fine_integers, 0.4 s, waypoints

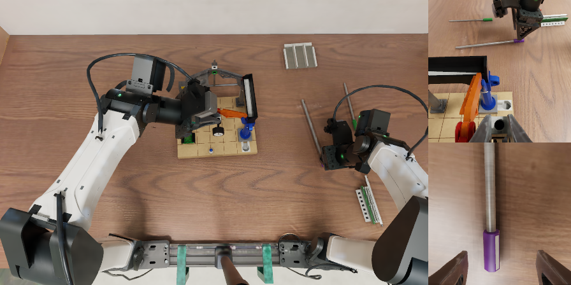R 274 -325 39, 22 2 -98, 15 -99 2, 51. L 316 26 231, 7 -86 -50, -100 -7 -2, 12. Camera 62 32 784, 33 -1 -94, 0 -100 0
27389,-32454,3923,-31125,-2371,-3417,5051,31641,2592,23065,16410,-15545,9726,1211

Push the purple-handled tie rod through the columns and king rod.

26178,-31782,1836,-30990,-2464,-2795,5078,31634,2586,23064,16420,-15540,9732,0
